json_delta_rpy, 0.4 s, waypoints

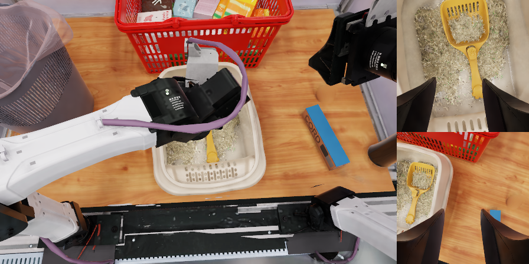R 241 -230 366, 81 26 -52, 31 -95 0, 42. L 238 -7 192, 69 -9 -72, -13 -99 0, 59. Camera -34 5 717, 38 -2 -92, -5 -100 0

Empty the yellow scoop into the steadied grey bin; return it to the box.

{"right": {"rotation": {"roll": -0.1, "pitch": 0.1, "yaw": 0.0}, "grip": 0.50}, "left": {"position": {"x": 2.0, "y": 2.5, "z": 1.6}, "rotation": {"roll": 0.7, "pitch": -0.5, "yaw": 0.4}, "grip": 0.72}}
